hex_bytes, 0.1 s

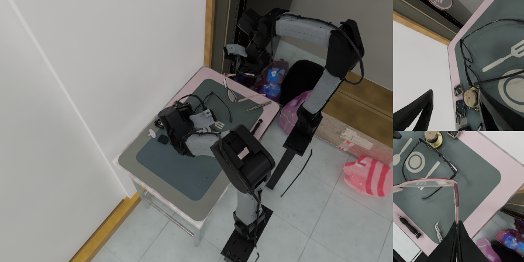R 163 831 759, -41 90 -16, -12 12 99, 2. L -13 865 607, 21 42 88, 43 77 -47, 63. Camera 970, 0 86 52, 100 0 0

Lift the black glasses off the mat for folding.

79B80B7D379B8168D2FFF81280582579179575D65C
